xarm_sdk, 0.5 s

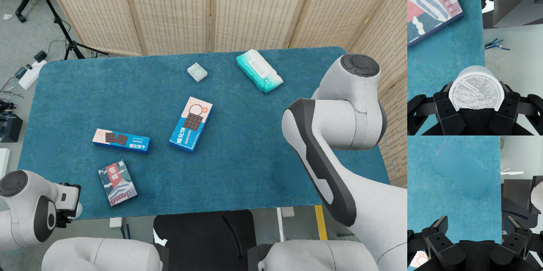R 325 -261 310, -4 -1 -100, -100 1 4, 85. L 169 471 71, -1 0 -100, -100 1 1, 62. Camera -3 24 1067, 41 0 -91, 1 -100 0
right.set_servo_cartesian([324.5, -260.5, 310.0, 178.0, -0.3, -90.8])
right.set_gripper_position(849)
left.set_servo_cartesian([168.9, 470.7, 71.4, 179.6, -0.1, -90.5])
left.set_gripper_position(617)

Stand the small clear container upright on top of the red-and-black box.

left.set_servo_cartesian([211.3, 420.4, 93.1, 179.5, -0.2, -90.5])
left.set_gripper_position(218)
